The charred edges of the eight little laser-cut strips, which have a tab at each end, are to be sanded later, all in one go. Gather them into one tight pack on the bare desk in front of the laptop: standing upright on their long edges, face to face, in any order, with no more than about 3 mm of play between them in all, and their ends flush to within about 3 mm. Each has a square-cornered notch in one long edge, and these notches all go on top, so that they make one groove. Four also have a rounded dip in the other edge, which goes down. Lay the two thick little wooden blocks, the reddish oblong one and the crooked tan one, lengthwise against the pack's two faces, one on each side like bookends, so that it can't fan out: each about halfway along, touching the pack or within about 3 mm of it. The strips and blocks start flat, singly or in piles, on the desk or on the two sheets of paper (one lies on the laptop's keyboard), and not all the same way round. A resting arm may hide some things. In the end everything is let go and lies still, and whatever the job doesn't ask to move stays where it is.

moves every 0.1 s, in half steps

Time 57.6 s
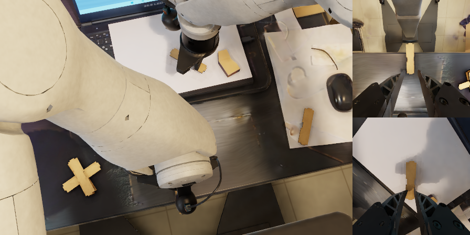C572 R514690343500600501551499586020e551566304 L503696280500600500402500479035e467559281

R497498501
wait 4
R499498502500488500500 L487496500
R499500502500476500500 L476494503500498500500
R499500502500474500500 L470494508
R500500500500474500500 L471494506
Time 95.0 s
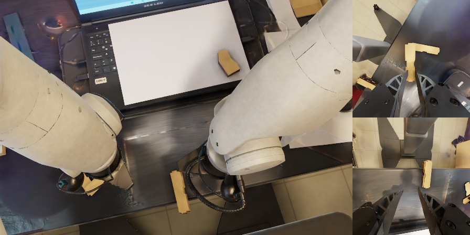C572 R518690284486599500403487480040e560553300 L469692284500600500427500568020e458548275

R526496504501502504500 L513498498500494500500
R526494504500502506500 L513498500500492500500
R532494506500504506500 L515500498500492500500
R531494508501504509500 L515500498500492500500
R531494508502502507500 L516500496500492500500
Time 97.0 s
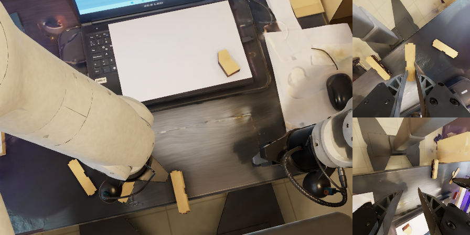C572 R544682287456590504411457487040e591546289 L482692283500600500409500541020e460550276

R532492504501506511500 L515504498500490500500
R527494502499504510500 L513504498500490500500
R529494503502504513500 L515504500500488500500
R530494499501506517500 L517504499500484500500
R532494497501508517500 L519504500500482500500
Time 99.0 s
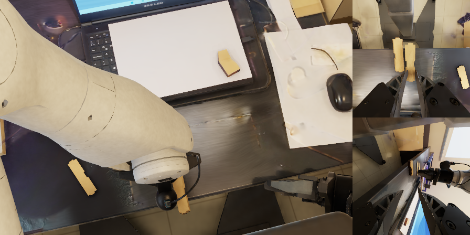C572 R546684275410540520460409499040e629582269 L495696281500600500402500480020e458560281

R482514490500504513500
R482516490500504513500
R483516493502506513500
R481514492502506513500
R489510501501506509500e503544428
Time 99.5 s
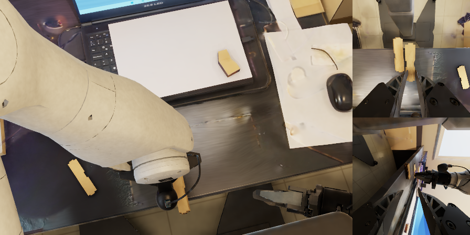C572 R540687272407528523472404500040e636599243 L495696281500600500402500480020e458560281

R487510502501504509500
R481514492501502511500
R478514491501504511500
R478514491501504511500
R478514491500504513500
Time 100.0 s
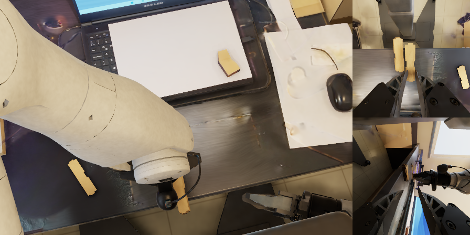C572 R535690270405518526481402500040e633611231 L495696281500600500402500480020e458560281

R481514492500504513500
R481514492501504511500
R480516492501504511500
R476516490500504513500
R476516490500502513500
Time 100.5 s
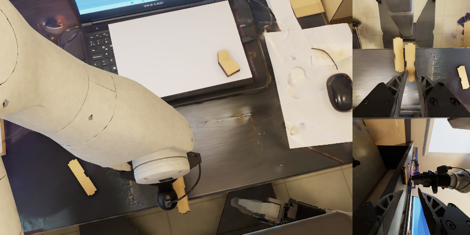C572 R529693268405507529493400500040e627622224 L495696281500600500402500480020e458560281

R478516489500502513500
R481514492499502510500
R481514492
R481514494
R481514492499500502500
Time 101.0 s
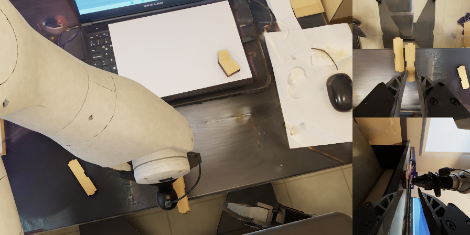C572 R524696267405501531499400500040e622629221 L495696281500600500402500480020e458560281

R483512493
R485510493
R485510493
R487510494
R489508495500500500500
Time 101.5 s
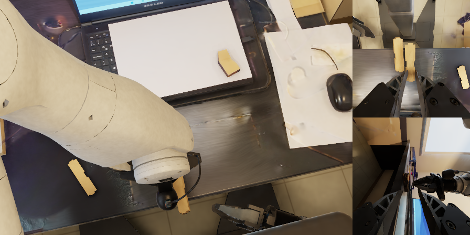C572 R520698266405500531500400500040e619633220 L495696281500600500402500480020e458560281

R489508495
R491508495
R493508496
R494508494502500501500
R491506495
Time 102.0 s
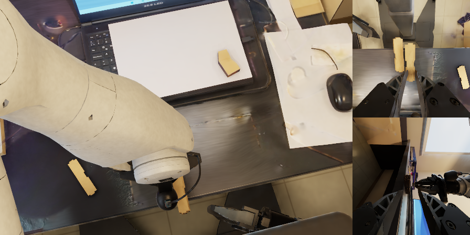C572 R518700266405500531500400500040e617635220 L495696281500600500402500480020e458560281

R490506497
R492506498
R493506496
R491506495
R490506497
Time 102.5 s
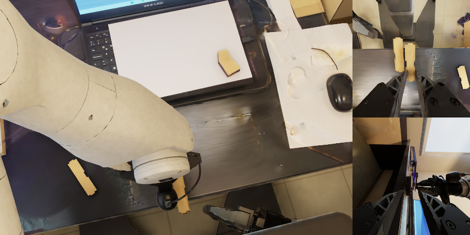C572 R516701266405499531500400499040e616636220 L495696281500600500402500480020e458560281

R490506497
R493506496
R497504497
R499504497
R499502496
R499502496
R499502496
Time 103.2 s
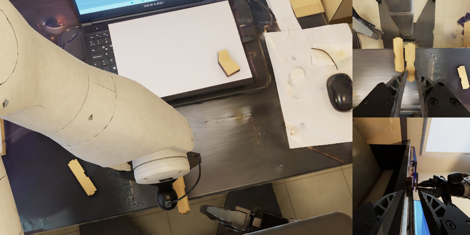C572 R515701266405500531500400499040e615637220 L495696281500600500402500480020e458560281

R501502496
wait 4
L511502497
L523506494
L521506494
L519506493500498500500
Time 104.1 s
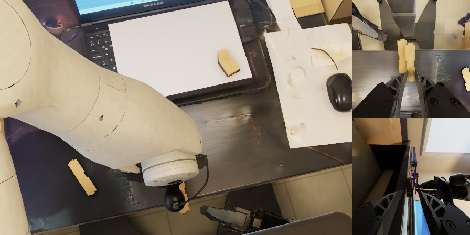C572 R515702266405500531500400499040e615637220 L498697281500600500402500480020e460561282

L519508493
L522508490
L514506494
L512504495
L509504497
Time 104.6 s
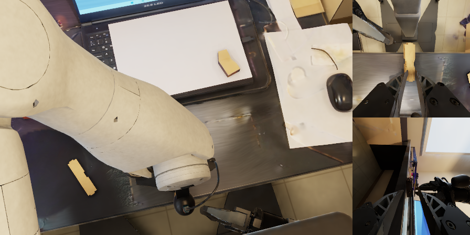C572 R515702266405500531500400499040e615637220 L503698279500600500402500479020e463564283

L507506498
L503508499e516498501
L500506500e517496499
L497504501
L497502501500500500516
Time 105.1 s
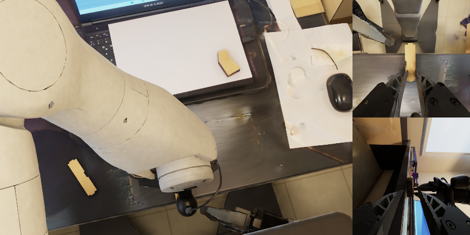C572 R515702266405500531500400499040e615637220 L503700279500600500402500479023e465564283

L498502499498500499516
L498502499498500499510
hold
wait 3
L500488500
L500478500
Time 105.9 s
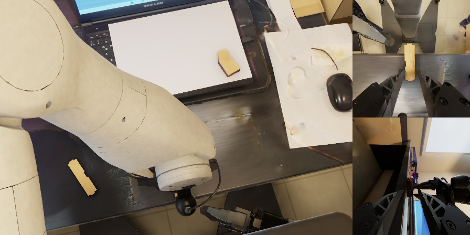C572 R515702266405500531500400499040e615637220 L503699279500600499402500479035e465563283

L499472502
L499470502
L502468501
L502476501
L501490503
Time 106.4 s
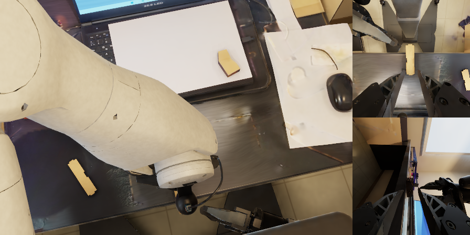C572 R515702266405500531500400499040e615637220 L503693279500600500402500479035e463558281

hold
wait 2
L487498500
L476498503500498500500
L469498505
L469498505502498501500
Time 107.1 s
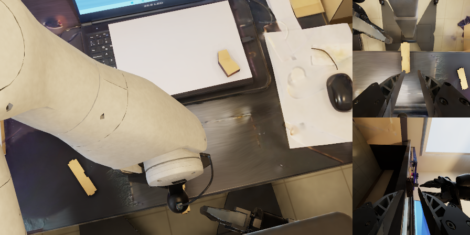C572 R515702266405500531500400499040e615637220 L499692280500600500402500478035e460557280

L470500503
L470500503500496500500
L476498503
L475498505
L472500504500498500500
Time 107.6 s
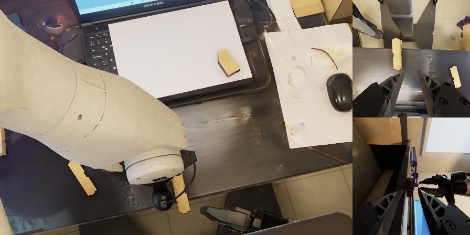C572 R515702266405500531500400499040e615637220 L492692281500600500403500476035e456555279

L470500503500496500500
L470500503500496500500
L470500503500496500500
L470498503
L478498504500496500500
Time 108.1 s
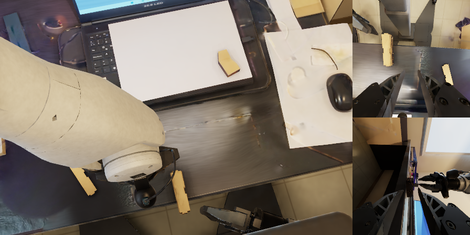C572 R515702266405500531500400499040e615637220 L485692282500600500404500473035e452554277

L478500504
L474500502500496500500
L470500503500496500500
L470500503500496500500
L469500505502494501500
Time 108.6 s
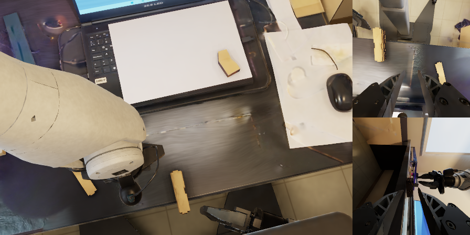C572 R515702266405500531500400499040e615637220 L478692283500600500405500469035e448553275

L480498504
L479498502500496500500
L474500502
L469500505500494500500
L470500508500494500500
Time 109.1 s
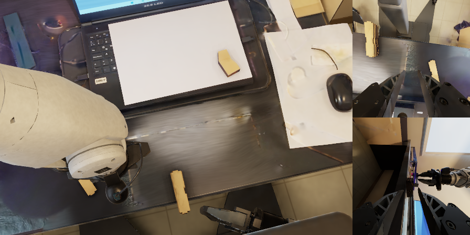C572 R515702266405500531500400499040e615637220 L472692283500600499406500466035e445552273

L477500506
L477500506502496501500
L474500504502494501500
L471502506500492500500e474502490
L475502505500494500500e476504490
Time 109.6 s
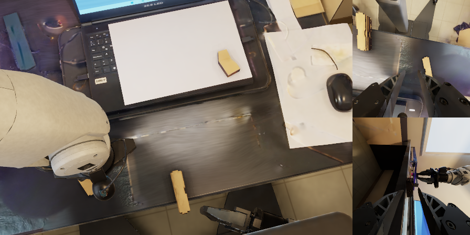C572 R515702266405500531500400499040e615637220 L467692284500600500407500462035e441552271

L474504504500494500500
L472506502500492500500
L472506504500492500500
L472508502500492500500
L474508504500492500500
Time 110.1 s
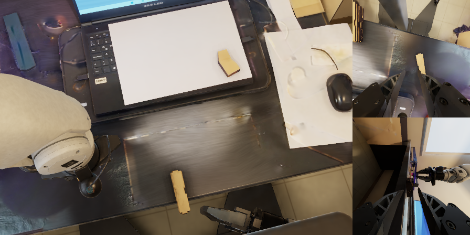C572 R515702266405500531500400499040e615637220 L460693285500600500410500456035e437553270

L478508504500492500500
L487504502
L487504500500496500500
L485506502500494500500
L485508502500494500500
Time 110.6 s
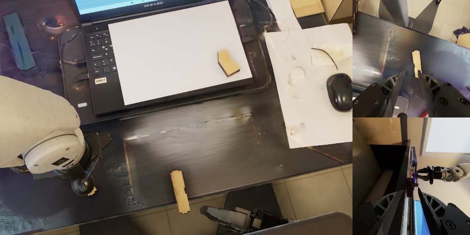C572 R515702266405500531500400499040e615637220 L455695286500600500413500451035e435554269

L487506500500494500500
L489506501
L489506501500494500500
L489506501500494500500
L489506501
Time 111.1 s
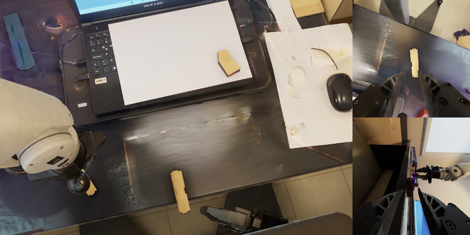C572 R515702266405500531500400499040e615637220 L453696286500600500415500448035e433555269

L492504500500496500500
L492504500500494500500
L491506501500494500500
L489506501500494500500
L489506501500494500500
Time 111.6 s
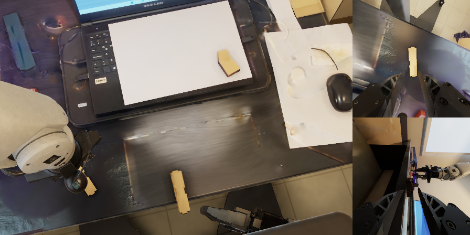C572 R515702266405500531500400499040e615637220 L451697287500600500417500444035e432556269

L494504500
L494504500500496500500
L491506501
L489506501500496500500
L492506500
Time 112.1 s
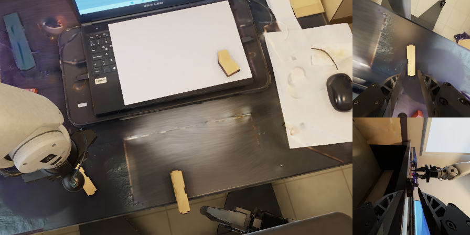C572 R515702266405500531500400499040e615637220 L449698287500600500419500442035e431557268

L496504499
hold
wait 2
L498510499
L497520501
L497524501
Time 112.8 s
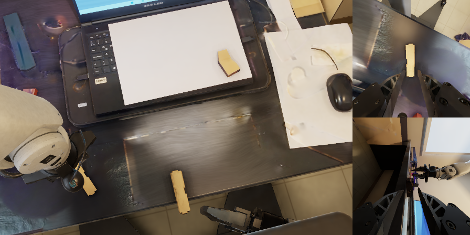C572 R515702266405500531500400499040e615637220 L448700287500600500419500441035e431559269

L500524500
L502518501
L502512501
L501508503
L501508503
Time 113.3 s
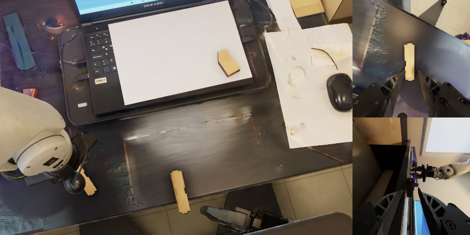C572 R515702266405500531500400499040e615637220 L448704287500600499419500441035e431563271

L501506503
L501504503
L501502503502500501478
L501502503502500501478
L502500501500500500488
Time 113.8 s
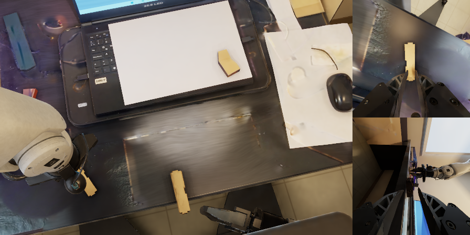C572 R515702266405500531500400499040e615637220 L448705287500600500419500441020e431563271

L499498502500500500494
L500498500500500500494
L502498501500500500494
L500492500500500500504
L500486500
L500478500
